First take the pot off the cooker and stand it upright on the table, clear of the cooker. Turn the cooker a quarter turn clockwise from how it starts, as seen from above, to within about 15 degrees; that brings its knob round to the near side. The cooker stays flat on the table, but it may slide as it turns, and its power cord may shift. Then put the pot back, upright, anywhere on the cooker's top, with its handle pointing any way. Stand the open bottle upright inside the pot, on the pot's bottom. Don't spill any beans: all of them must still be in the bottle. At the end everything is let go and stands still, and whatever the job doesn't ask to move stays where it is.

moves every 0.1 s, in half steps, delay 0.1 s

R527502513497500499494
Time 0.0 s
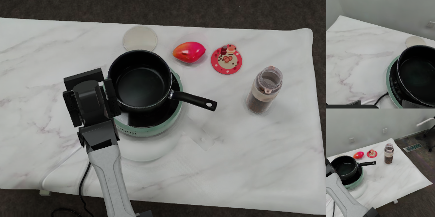C567 R454755362475564573595501531074

R554506526496498497494
R570508536495498498500
R573518537491492496496
R562522533489486497495
R558524529487484497500
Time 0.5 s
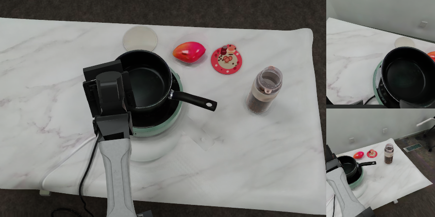C567 R467754369479564574596500527063

R559522528487486497496
R561524527486486498495
R560524525486486498500
R562526524487486500496
R562528524487486500494
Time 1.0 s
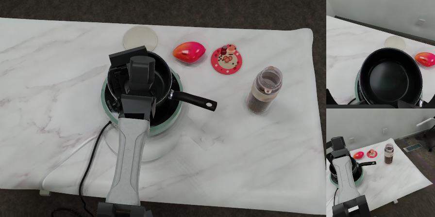C567 R483756378479567571596499529056

R559526523487486500500
R562526524487486500496
R561526523485488501493
R557528520485488501500
R536526509488490502500
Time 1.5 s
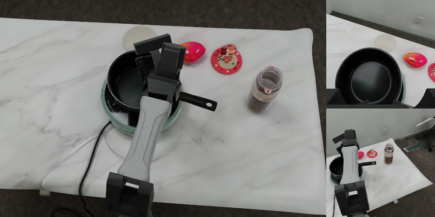C567 R498757385479570568595498532046

R527528504488490502494
R521526501487490505494
R524522508488492504500
R525524505488494504500
R518526500488494504500
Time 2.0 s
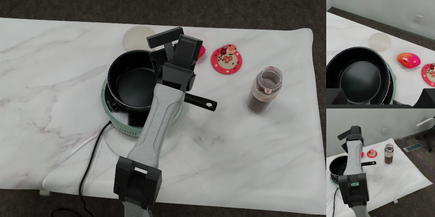C567 R506758389478572566594497535041

R512524496489494505500
R510524497489496505500
R511524499489496505500
R512524501489496505500
R509524500489496505500
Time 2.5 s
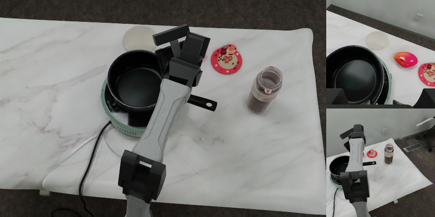C567 R509758391478573565593497536041

R504524495490496507500
R500524491492496506500
R495522491492498506500
R495522491492498506500
R495522491492498506500
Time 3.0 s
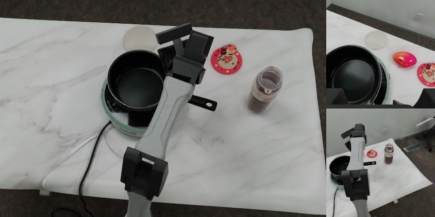C567 R511759392477573564593498536041

R495522491492498506500
R496522493491498505500
R497520495493498504500
R498516496495500503500
R499506498
hold
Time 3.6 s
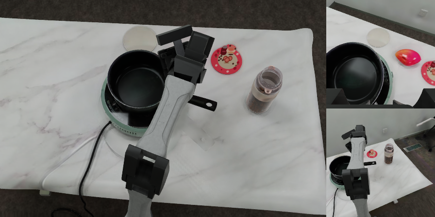C567 R510761391475575561593501537041

hold
hold
hold
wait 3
R497524511
R496552522
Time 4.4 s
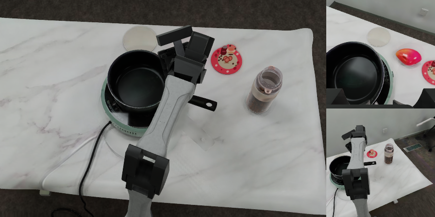C567 R510762391474575561593501537041

R493558526
R492554542
R490554559509500495500
R490550559509500495500
R487554558504500495500
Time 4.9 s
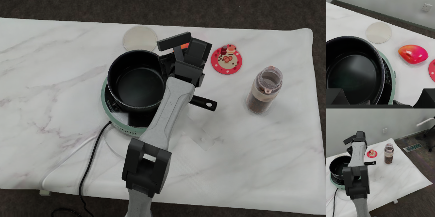C567 R509774394473576560593503537041

R487546554504502495500
R489538553504502495500
R488532547504502495500
R491524536504504495500
R493520530504504495500
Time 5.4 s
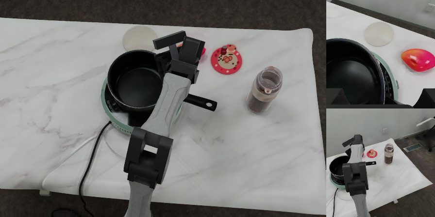C567 R507783401473575560592503538041

R494516528503504496500
R494518528
R493522526
R491518527
R492512529504502494500
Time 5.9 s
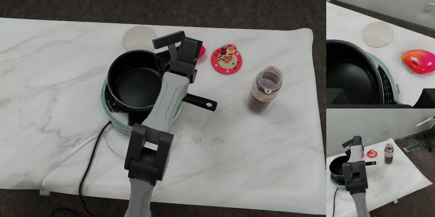C567 R506787403473575560593504537041

R492508529504502494500
R494506523504500495500
R497504520
R498502517
R498500517
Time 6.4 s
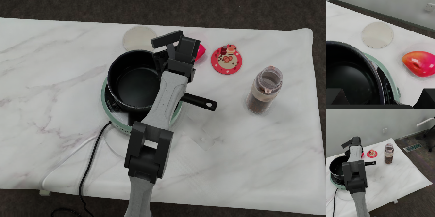C567 R505788405473575560593503537041

R497502515
R497502515
R498500514
R498496510
R500492509
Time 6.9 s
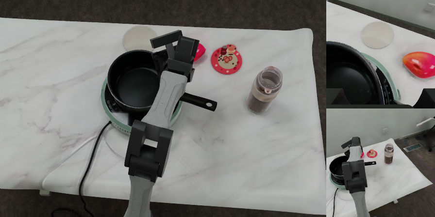C567 R505789406474575560593502538041

R503490505
R502494504
hold
hold
hold
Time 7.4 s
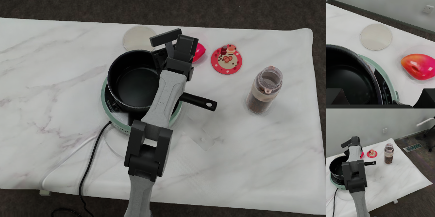C567 R505788407475575562593501537041

R499500498500500500460
R499500498500500500460
R501500497499500498473
R508500498499500498491
R507500496499502498491
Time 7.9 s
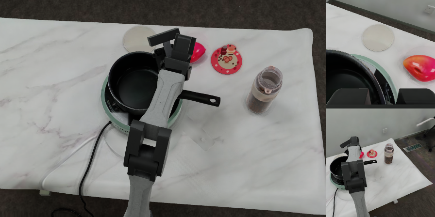C567 R503788407474575561593501538009

R507500496499502498491
R507476510508500498491
R508452520516500496491
R508430520517498498491
R507406521519498497491
R503396514513500500491
R496396505508500503491
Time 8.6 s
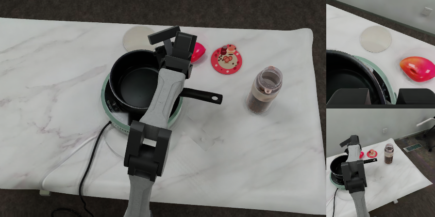C567 R505784408476574563593498538009

R491424491498500505491
R487454480489500510491
R485478480489500510491
R485488483491498509491
R486484489497498508491
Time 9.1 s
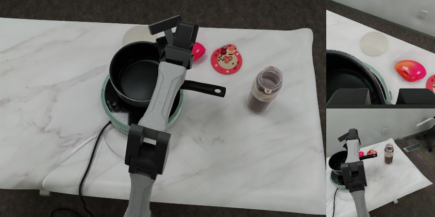C567 R506776408478576561593498537009

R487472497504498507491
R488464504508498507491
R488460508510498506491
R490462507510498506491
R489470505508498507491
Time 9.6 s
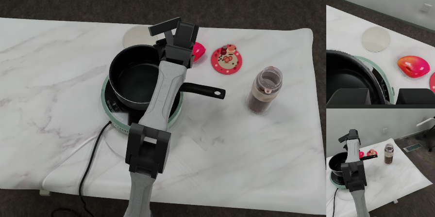C567 R506776407477578559593499537009

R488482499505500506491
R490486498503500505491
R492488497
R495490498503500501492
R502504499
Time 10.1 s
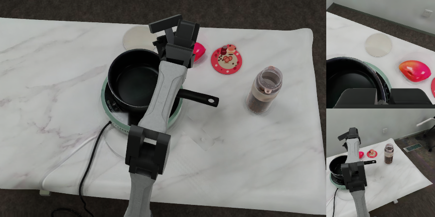C567 R504771407473574562593503537000

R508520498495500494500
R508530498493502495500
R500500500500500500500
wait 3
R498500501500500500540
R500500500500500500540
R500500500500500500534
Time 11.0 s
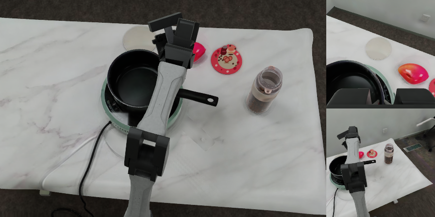C567 R504769407473572564593502537019

R500500500500500500512
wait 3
R500530504496494497500
R497554508494490496500
R500558509494490496500
R499578507492492497500
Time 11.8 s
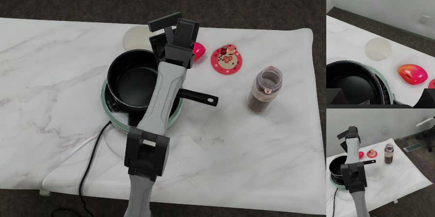C567 R504769408473572564592500538042

R496586505490492498500
R496586505491492500500
R496574506495494498500
R497558508497494499500
R496552506497494499500
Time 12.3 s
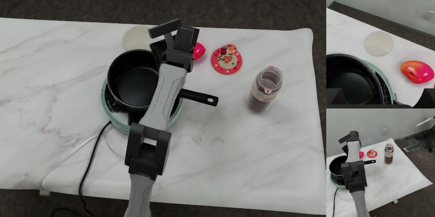C567 R504779408472574561592501540042

R495544507497494499500
R496548505497494499500
R494552501496496500500
R493554499496496500500
R494548501496496500500
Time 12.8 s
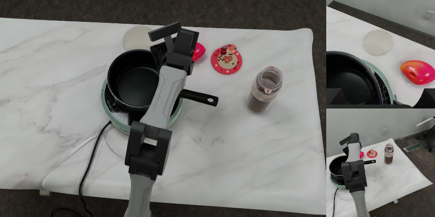C567 R504783408473574562592500540042

R495538503496496500500
R495530503
R494530501496496500500
R494530501496496500500
R493532499496496500500
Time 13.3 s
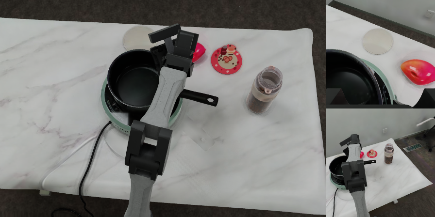C567 R504784409473574562592500540042

R493532499494496501500
R492530497494496501500
R494524496494496501500
R494512496
R496504497
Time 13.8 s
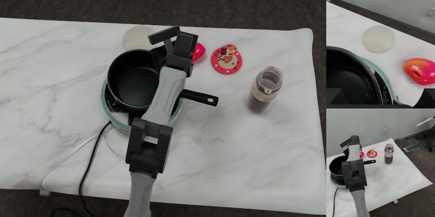C567 R504788409472575560591501541042

hold
hold
hold
hold
R499500498500500500460
R499500498500500500460
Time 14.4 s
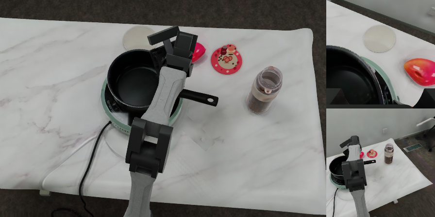C567 R504788409471575560591501542035

R499500498500500500472
R506498499501502497490
R509498500499504498491
R509498500499504498491
R509498500
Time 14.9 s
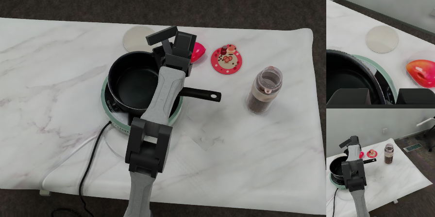C567 R502788409470575559590502544009

R508474512508502498491
R507452523516502496491
R505428522518500495491
R505406522519500497491
R506392517514502497491
R500384513512500501491
R496404505506500504491
R492434493496500506491
R489462488495500507491
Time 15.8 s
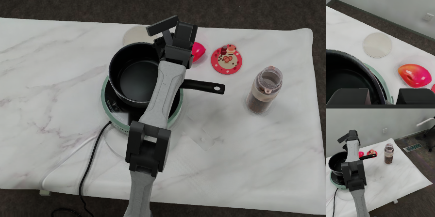C567 R504777410474575561591498542009

R488472490496498506491
R489470497503498505491
R489460505509498504491
R491452514513498504491
R491450514515498503491
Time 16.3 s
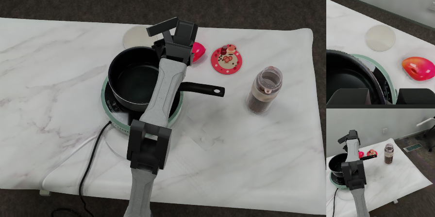C567 R504779407473579555591502542009

R491452514513498504491
R490460512512498505491
R490466507510498506491
R490478503507498505491
R493486499
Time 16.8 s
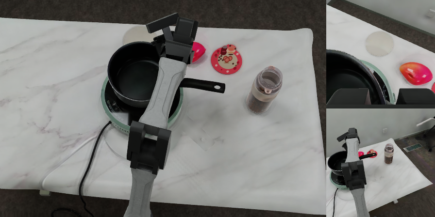C567 R504775409472576558590501543009

R497488499
R499488498
R501490497
R502494499
hold
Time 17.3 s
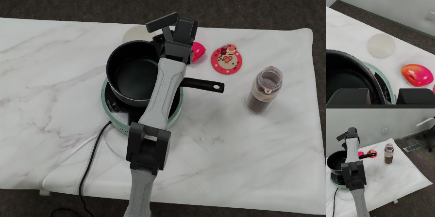C567 R503773409471575559590501543009

R503506501
R502508499
R502508499
R502504499
hold
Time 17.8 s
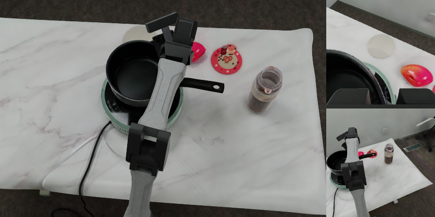C567 R503773409471575560590501543009

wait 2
R475502490497512499491
R447502480497524499491
R433500471499532498491
R413488475503534496491
R412478487507538496491
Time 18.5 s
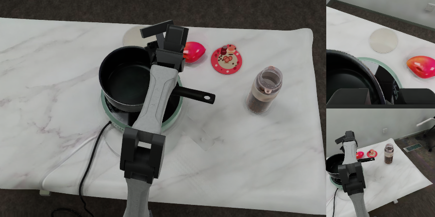C567 R496776403476577558594504534009

R427476495511540495491
R436484495509546495491
R441494490508548494491
R443498489506548495491
R437502487506546495491
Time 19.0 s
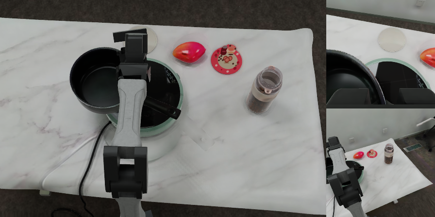C567 R478775397489577562599502515009

R436502490509546495491
R439502491511546495491
R439508491511548495491
R439512491512548496491
R441516490513548495491
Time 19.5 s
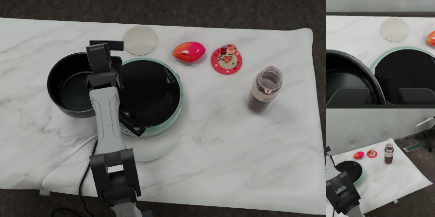C567 R462778391504579561600500494009

R463508499513538495491
R464514500513538495491
R459524499511538495491
R451538492508542494491
R461540493505532493491
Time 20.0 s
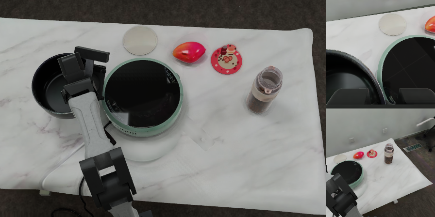C567 R451780387516576563597501475009

R455552492503532492491
R455552492503536492491
R448554491503542489491
R459538499506532490491
R454534501510530493491
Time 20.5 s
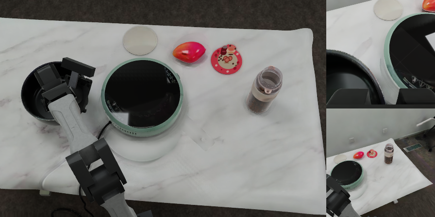C567 R440790381527578556591498459009

R459530503512532494491
R459532508513532491491
R470528511513526491491
R483532511512518489491
R498532514512512489491
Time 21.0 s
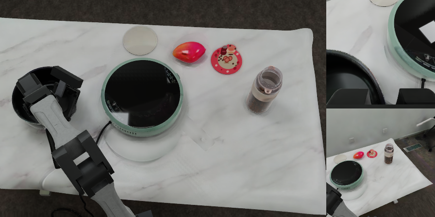C567 R430797377533579552585499447009

R505532522512510489491
R504536521511506487491
R504540521510504488491
R503534519509504486491
R503532519510502488491
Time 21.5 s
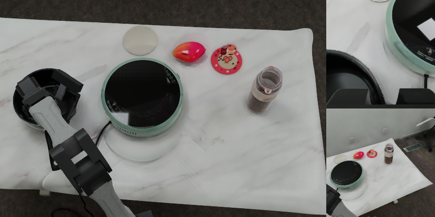C567 R430801377535579551582499443009

R503530519511502487491
R503530519511502487491
R503532519511502487491
R501528520511502487491
R501524520511500487491
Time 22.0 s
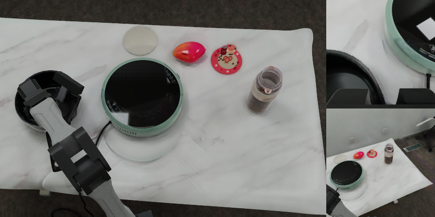C567 R430804377536579550582499443009

R503518519510500488491
R503516519510500488491
R502514517510500488491
R504516516510500488491
R503514514510500488491
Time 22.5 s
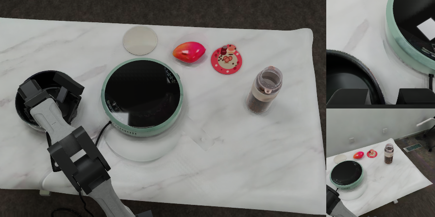C567 R430805378536578551582500443009

R505508511506500490491
R506504504503500492491
R508506503501500493491
R507506501
R507506501
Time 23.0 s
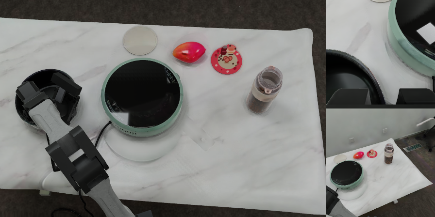C567 R429806379538575554582500443009

R507506501
R507506501
R506506499
R504504500
R504504498
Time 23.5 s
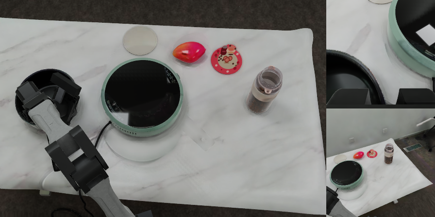C567 R430806379539574555582499443009

R504504498
R505504497
R504504495
R504504495497500499531
R504504495497500499531
R502504495497500499527
